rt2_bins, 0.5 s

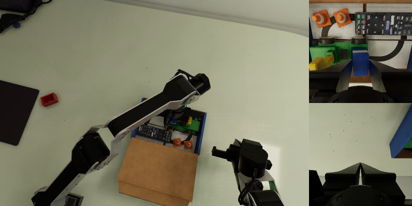R 323 -229 115, 71 -1 -70, 1 100 0, 0. L 369 -12 75, 0 0 -100, 1 100 0, 27. Camera 155 0 771, 34 9 -94, 24 -97 -1

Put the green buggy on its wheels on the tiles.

0 128 128 128 128 128 128 255 129 128 126 128 127 128 147
